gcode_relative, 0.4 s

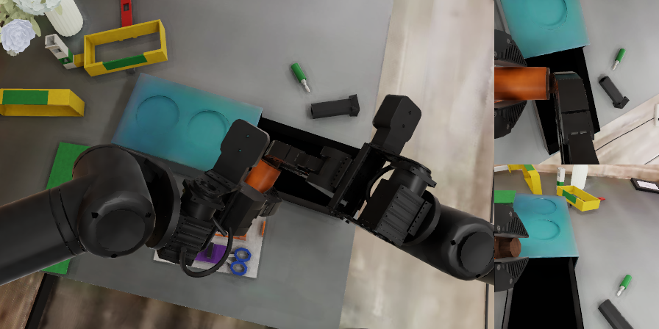R 448 -3 163, 54 46 -71, -31 -67 -67, 26. L 406 41 143, 35 -30 -89, -65 -76 0, 43. Camera 197 81 901, 31 -4 -95, -12 -99 0

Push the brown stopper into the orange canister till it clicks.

T1 G91 G1 X-0.4 Y0.2 Z1.1 A-0.2 B-0.7 C0.1 S40.4
T2 G91 G1 X0.9 Y0.4 Z0.6 A0.1 B-0.2 C0.0 S30.3
